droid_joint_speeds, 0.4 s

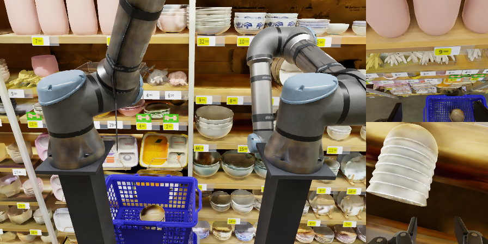R joints -86 -167 -133 97 83 169, 508 -433 -84, 91 -5 -40, -5 97 -22, 50. L joints -45 -52 -109 -86 71 42, 371 363 440, 49 2 -87, -2 -100 -3, 87. Camera -575 -18 399, 90 3 -44, 3 -100 0

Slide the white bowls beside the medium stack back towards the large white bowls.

[0.00, 0.01, -0.01, -0.01, 0.00, 0.01, 0.43, 0.00, 0.00, 0.00, 0.00, 0.00, 0.00, 0.00]
